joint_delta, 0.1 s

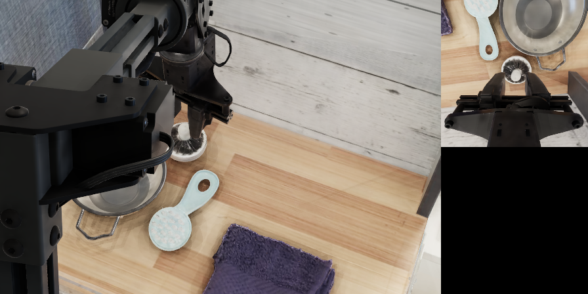R joints 15 29 -2 2 62 21, 375 99 60, 1 -1 -100, 14 99 0, 28. Camera -9 -109 599, 54 24 -80, 41 -91 0

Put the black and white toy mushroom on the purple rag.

R501512499501503501499
